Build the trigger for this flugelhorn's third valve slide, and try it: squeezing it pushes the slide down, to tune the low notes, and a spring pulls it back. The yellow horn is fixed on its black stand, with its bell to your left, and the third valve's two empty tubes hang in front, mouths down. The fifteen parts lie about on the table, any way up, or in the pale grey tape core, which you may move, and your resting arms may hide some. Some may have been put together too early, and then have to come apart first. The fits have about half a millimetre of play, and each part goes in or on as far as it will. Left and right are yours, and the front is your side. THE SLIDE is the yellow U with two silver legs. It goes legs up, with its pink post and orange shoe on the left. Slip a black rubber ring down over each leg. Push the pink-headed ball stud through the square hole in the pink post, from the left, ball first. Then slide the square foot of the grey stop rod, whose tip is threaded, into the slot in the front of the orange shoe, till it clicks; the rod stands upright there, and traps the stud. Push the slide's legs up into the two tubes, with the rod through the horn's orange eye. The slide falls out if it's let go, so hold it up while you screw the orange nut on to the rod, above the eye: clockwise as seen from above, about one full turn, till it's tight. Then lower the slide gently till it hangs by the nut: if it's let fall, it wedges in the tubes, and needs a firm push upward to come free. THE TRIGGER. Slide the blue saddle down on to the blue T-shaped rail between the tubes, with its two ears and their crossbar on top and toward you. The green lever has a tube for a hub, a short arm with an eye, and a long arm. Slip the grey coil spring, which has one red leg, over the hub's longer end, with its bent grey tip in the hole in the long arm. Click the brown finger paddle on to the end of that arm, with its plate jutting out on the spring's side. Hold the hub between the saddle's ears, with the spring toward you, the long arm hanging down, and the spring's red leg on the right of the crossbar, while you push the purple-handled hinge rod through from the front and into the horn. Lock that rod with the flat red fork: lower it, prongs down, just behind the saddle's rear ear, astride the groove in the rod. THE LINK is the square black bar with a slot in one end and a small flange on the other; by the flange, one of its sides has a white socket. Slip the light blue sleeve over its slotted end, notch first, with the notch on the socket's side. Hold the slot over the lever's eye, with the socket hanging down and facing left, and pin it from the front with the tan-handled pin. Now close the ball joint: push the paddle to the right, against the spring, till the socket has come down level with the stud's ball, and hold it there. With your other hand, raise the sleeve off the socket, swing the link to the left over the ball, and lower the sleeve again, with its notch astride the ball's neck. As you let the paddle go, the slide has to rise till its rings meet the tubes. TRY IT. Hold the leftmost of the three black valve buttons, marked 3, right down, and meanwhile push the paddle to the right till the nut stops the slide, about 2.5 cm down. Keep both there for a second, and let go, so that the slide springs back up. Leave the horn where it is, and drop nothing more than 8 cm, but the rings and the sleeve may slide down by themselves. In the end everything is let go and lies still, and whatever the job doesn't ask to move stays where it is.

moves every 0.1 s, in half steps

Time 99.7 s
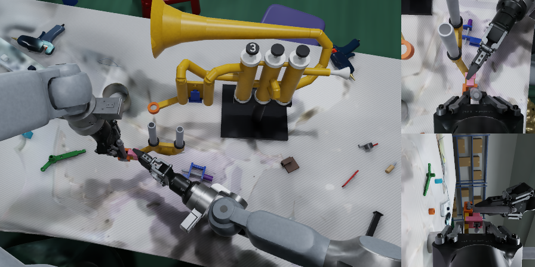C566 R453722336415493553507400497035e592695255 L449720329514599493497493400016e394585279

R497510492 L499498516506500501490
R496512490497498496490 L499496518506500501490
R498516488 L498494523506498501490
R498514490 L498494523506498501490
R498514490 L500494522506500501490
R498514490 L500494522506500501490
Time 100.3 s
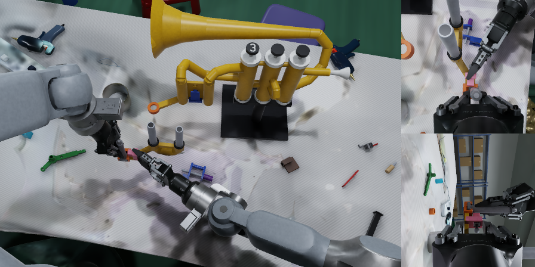C566 R452722336415493553506400498035e592694255 L449720329513599493497493400016e394585279

R498516490 L500496522506500499490
R498516490 L500496522506498499490
R498514490 L498494521506498499490
R498514490 L498494521506498501490
R498514490 L499494520506500501490
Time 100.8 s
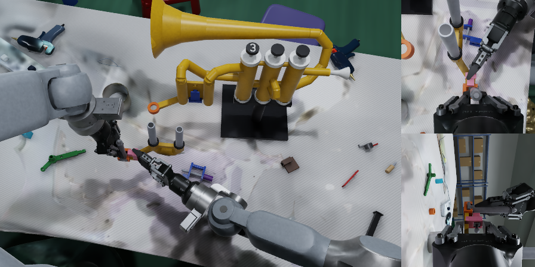C566 R452722335415493553506400498035e592694255 L449720329514599493497493400016e394585279

R498516490 L500496522506500501490
R498516490 L500496522506500499490
R498516490 L500496522508500499490
R498514490 L498496523508498501490
R498514490 L498496523506498501490
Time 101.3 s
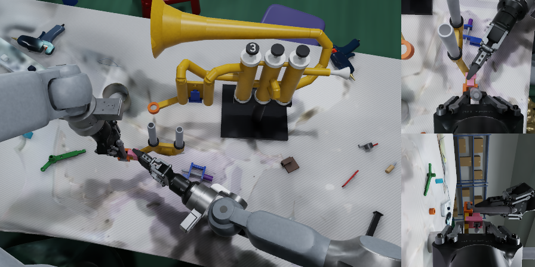C566 R452722335415493553506400498035e593694255 L449720329513599493497494400016e393585279

R498516490 L499494520
R498514490 L500494522506500499490
R499510492 L499496516
R499508496 L498498513502500500490
R500504498500500500490 L497500509
R500502500 L499500504500500500490
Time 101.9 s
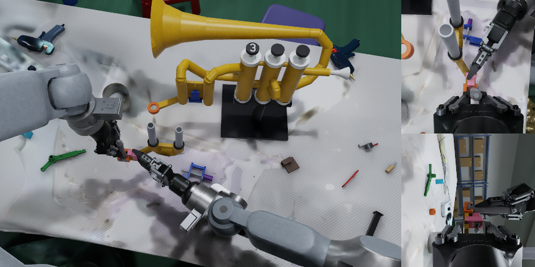C566 R452722335415493553506400498035e593694255 L449720329514599493497493400016e394585279

hold
L499500504
L499500504
L499500504
L499500504
L499500504
L499500504
L499500504
L499500504
L498502502500500500533
R500500500 L498502502500500500533
L495500509501502496528
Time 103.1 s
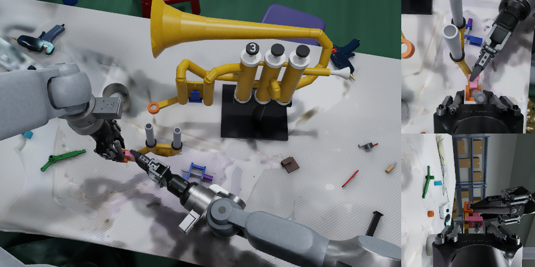C566 R451721334415492552507400497035e592695255 L449720329514599493496493400042e393585279

R507508505 L492500514503504493510
R507508507 L488502512503504493500
R507506505 L493506505
R507504505 L496510501
R505502503 L499514496
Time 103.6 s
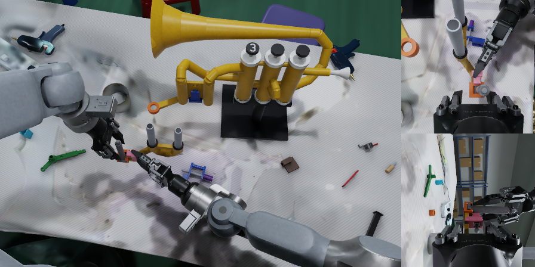C566 R452722335415493553507400498035e592694255 L448721331518598494494495400047e392587279

L502514498
L502512498
L502508498500500500460
L500504500500500500460
L500502500500500500464
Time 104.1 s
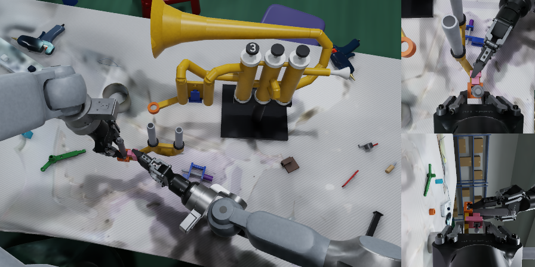C566 R452722335415493553506400498035e592694255 L448723331518598494493495400026e392587280

L498500500500500500475
L498500500500500500475
L498500500500500500475
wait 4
L500500500500500500514
L500500500500500500513
L500500500500500500511
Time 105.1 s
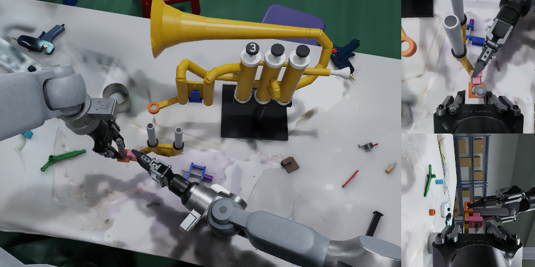C566 R452722335415493553506400498035e592694255 L448723331518598494493495400036e392587279

hold
hold
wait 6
R510512508 L482480503
R521522515502500498490 L464460504
R533536525 L445460520503498504507
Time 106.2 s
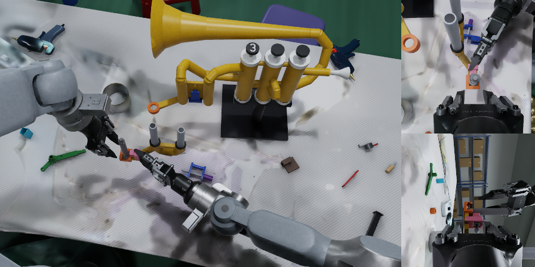C566 R453723336415493552507400497035e593694255 L445718331518598494493495400037e390586276

R537540528501498496490 L438470527501496506507
R533536527 L446478526501496504505
R533532529 L449502535501496506500e497510505
R531532525499500496490 L451524545501496508500
R533534529 L450532549501496508500
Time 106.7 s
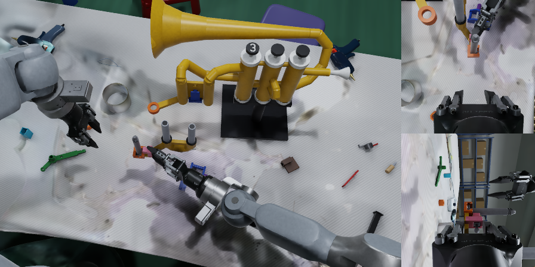C566 R461732342414495551504400497035e594693256 L431718339513599495496495400043e390587277

R522522521 L467518534501498506500
R520522521 L470520536501498506500
R524524524500500498490 L465528545501498506500
R530530531 L454536553501496508500
R520518523 L472520535503496506500
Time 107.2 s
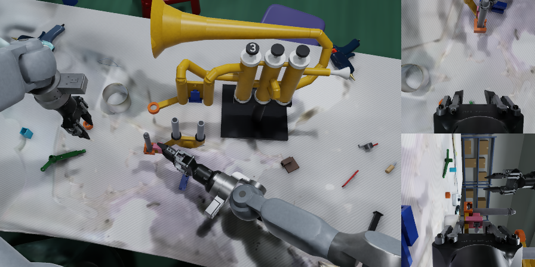C566 R467738347414496551503400497035e594692257 L423725349508600495499495400043e394591285

R516516524502500498490 L474520535503496506500
R517516529 L467532542501496506500
R525524538499500496490 L456540550501496508500
R517518526 L472522535
R509506531 L474520537501498504500
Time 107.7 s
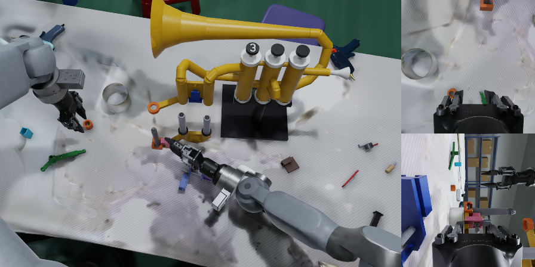C566 R472742353414498550501400496035e593691259 L415732358504600496502496400043e399596292

R503502538 L469530546501498506500
R506502548 L460536548501496508500
R508502535 L474522535
R506502521 L479518530501498504500
R500500514 L480518528501498506500
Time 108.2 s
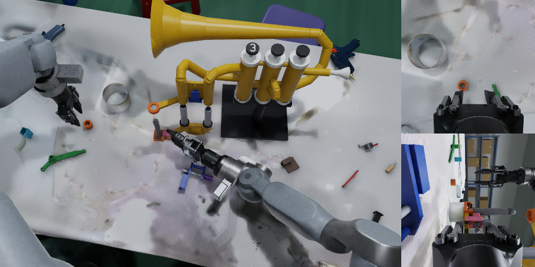C566 R473743360414498550501400496035e589691262 L409739366500600496504496400043e404603299

R500498512 L480518526501498506500e509526515
R500498512 L486514523e506522511
R502500512 L487510519
R500498510 L488508514501498504500
R499498508 L494506513
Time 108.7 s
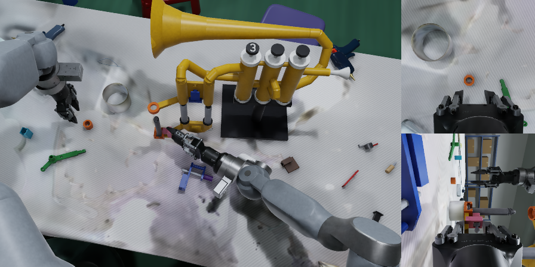C566 R473743362414498550501400496035e588690263 L405743370497600497506497400043e406608302

R499498506 L496506511
R501498506 L494506511
R501498506 L494506511
R499498506 L496504511500500502500
R499498506 L499502506
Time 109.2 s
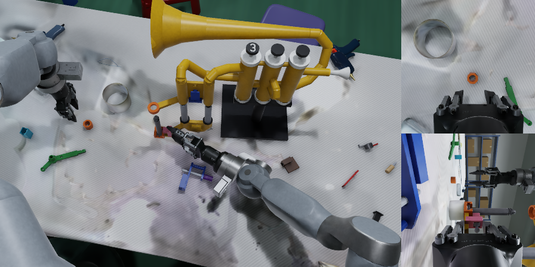C566 R473743363414498550500400496035e587690263 L403744372496600497506497400043e407610304

R499496504
R501498504
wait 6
L508528499500504502500
L514550500500508502500
L515554495500508500500
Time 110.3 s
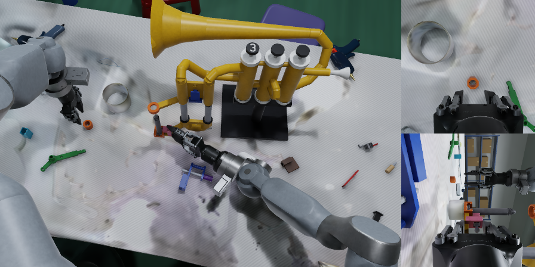C566 R473742363414498551501400496035e587690263 L406750372495600497503497400043e409613306

L504528501
L502522500
L503524504
L502528500500502500500
L500522502
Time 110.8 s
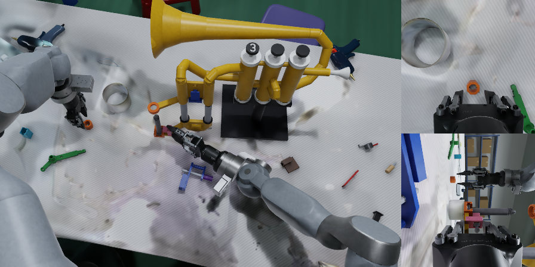C566 R473742363414498551501400496035e587690263 L406758372495600498501498400043e411618308

L502516502
L502512502
L500512502
L500512502
L500512502500502500500
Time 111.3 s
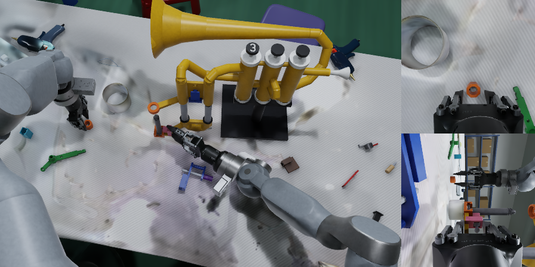C566 R473742363414498551501400496035e587690263 L406761372495600498501498400043e412621308

L502510502
L502506502500502500460
L500502502502500500460
L500500502502500500468
L500500498500500500474
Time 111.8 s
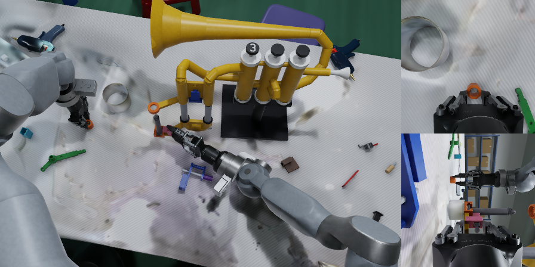C566 R473742363414498551501400496035e587690263 L407762372495600498500498400027e413622309

L498500498500500500474
L498500498500500500474
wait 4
R498494500
R498488502
R500490502
R504496501
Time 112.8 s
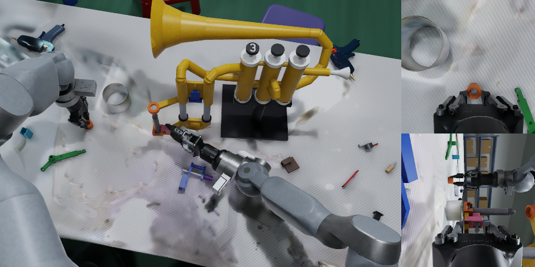C566 R472740363414497550501400496035e587690264 L407762372495600498500498400027e412622309

R504500501
hold
R504498501
R504500499
R504500499
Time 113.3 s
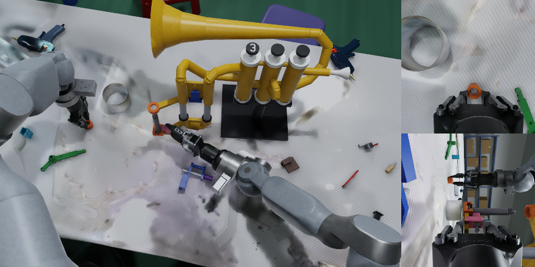C566 R472740363414497550501400496035e588690264 L407762372495600498500498400027e412622309

R504498501
R504498501
R502496502
R502492500
R502486500
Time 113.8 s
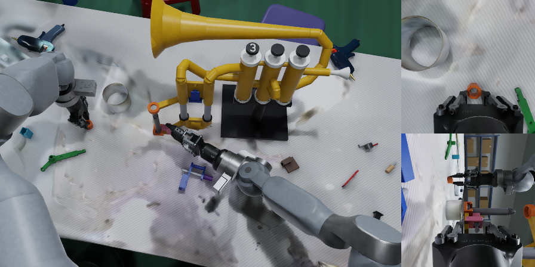C566 R472739363414498550501400497035e589689264 L407762372495600498500498400027e412622309

R500484500
R500482502
R500482502
R500484502
R500484500
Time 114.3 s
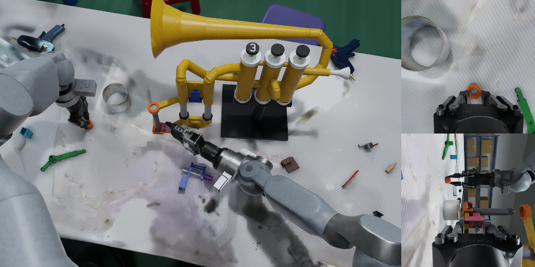C566 R472736363414498550500400497035e591688264 L407762372495600498500498400027e412622309

R500480502
R500480502
R500480502
R500480502
R500480502
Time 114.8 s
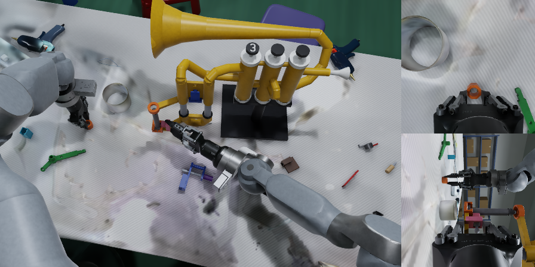C566 R472733363414498550501400497035e592687264 L407762372495600498500498400027e412622309

R500480502
R500480502
R500482502
R500480502
R502480502
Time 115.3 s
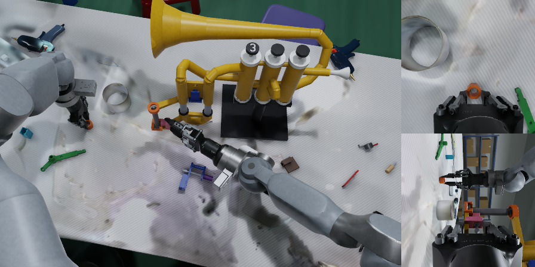C566 R472730363414498550500400497035e594687264 L407762372495600498500498400027e412622309

R500480502
R500482502
R500480502
R500478502
R500474502
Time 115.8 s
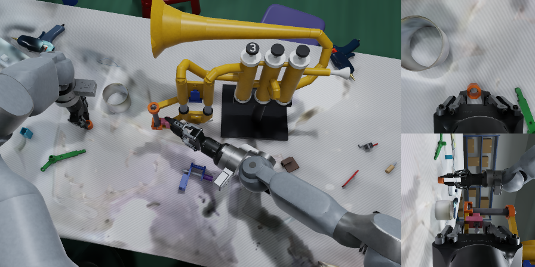C566 R473728363414499551499400498035e596686264 L407762372495600498500498400027e412622309

R500500500500500500490
R500500500
hold
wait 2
R500496502
R500494502504500499490
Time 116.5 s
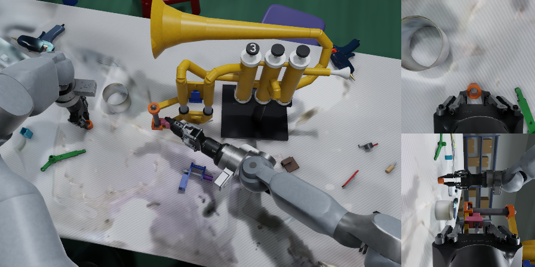C566 R473728363414499550499400497035e596686264 L407762372495600498500498400027e412622309

R500488502
R500486500
R500488498
R500488498
R500486498
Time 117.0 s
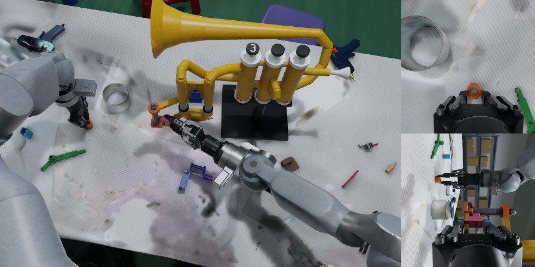C566 R473725363414498551499400496035e597685264 L407762372495600498500498400027e412622309

R500486498
R500486498
R500486498
R500488498
R500494498
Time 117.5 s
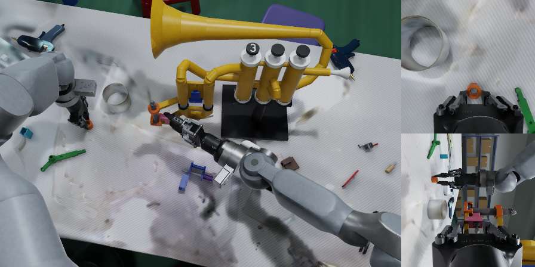C566 R473722363414498551499400496035e598684264 L407762372495600498500498400027e412621308

hold
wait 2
L500474500
L500448500
L514420500500492500490
L529408491498486500490
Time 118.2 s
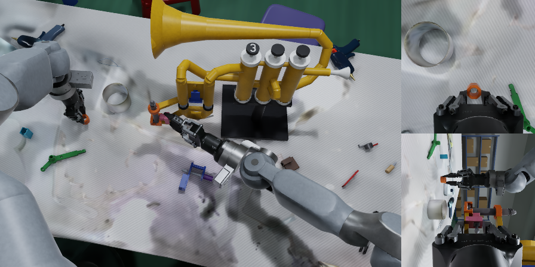C566 R473721363414498551499400496035e598684264 L408750372494600498504498400027e410613306

L547406490500484498490
L556412484500484498490
L561416479498482498490
L568418480500482498490
L570420482500482500490e491454473
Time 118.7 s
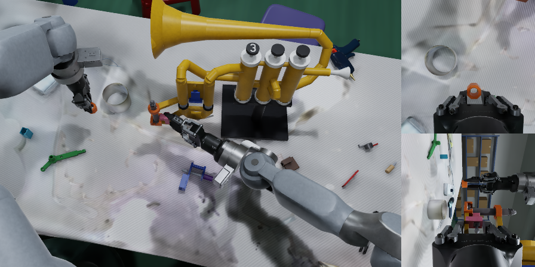C566 R473721363414499551499400496035e598684264 L421727369495600497522499402027e407596299

L572420481498482500490e498456478
L578420484500482498490
L577420485502482498490
L578424484500482498490
L578426484500482498490e543438489
